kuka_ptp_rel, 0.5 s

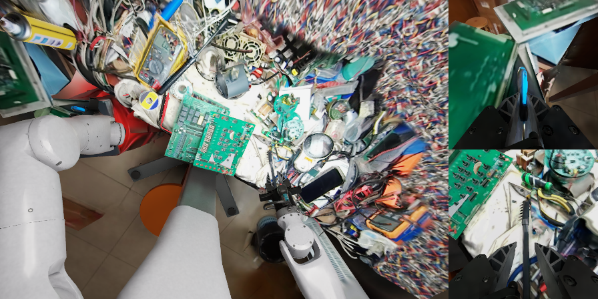R joints 57 19 -125 -116 43 15 -11, 190 -215 26, 39 31 -87, 61 -79 -1, 28. L joints 42 -56 71 -66 108 -38 -15, 83 514 -114, -12 64 -76, 98 18 -1, 11. Camera 414 100 770, -27 -15 -95, 42 -91 2

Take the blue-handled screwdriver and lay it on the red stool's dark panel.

R: PTP_REL {A1 0.05, A2 -0.18, A3 0.00, A4 0.00, A5 -0.03, A6 -0.09, A7 0.00}
R: GRIP(28.2)
L: PTP_REL {A1 -0.08, A2 -0.02, A3 0.14, A4 0.01, A5 -0.05, A6 0.10, A7 0.04}
L: GRIP(0.0)
